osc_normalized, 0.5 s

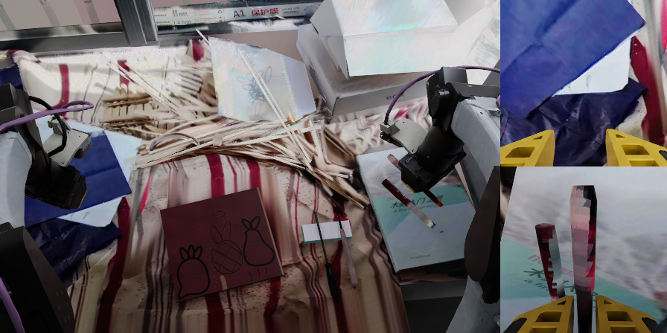R 373 -302 70, 0 0 -100, 54 -84 0, 10. L 376 333 117, 14 0 -99, -38 -92 -5, 31. Camera -4 42 864, 48 -4 -88, -8 -100 0

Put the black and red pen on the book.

[0.009, -0.084, -0.091, 0.000, 0.000, 0.000, 1.00, 0.000, 0.000, 0.000, 0.000, 0.000, 0.000, 0.34]
